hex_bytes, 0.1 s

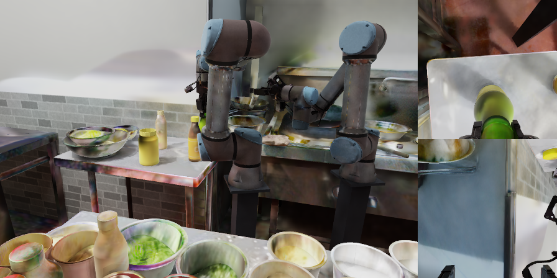R 240 176 1460, -69 0 72, -72 0 -69, 88. L -25 310 1462, 0 100 0, -38 0 -92, 33. Camera 539, 0 29 96, 100 -1 0

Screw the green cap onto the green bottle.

8008008008008008000008027FF8088018008ECFFF
